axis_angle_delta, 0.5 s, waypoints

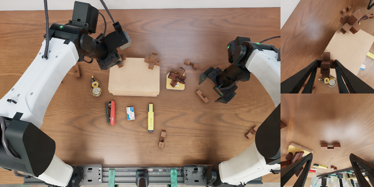R 317 -270 58, -17 21 -96, -79 -61 1, 91. L 426 92 154, 23 -44 -87, -89 -47 1, 43. Camera 145 4 705, 25 1 -97, 0 -100 -1

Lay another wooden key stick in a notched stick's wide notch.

right gripper: 9.1
left position: -0.6 1.4 6.4; rotation: 0.01 -0.99 -0.17 8.7; gripper: 4.4
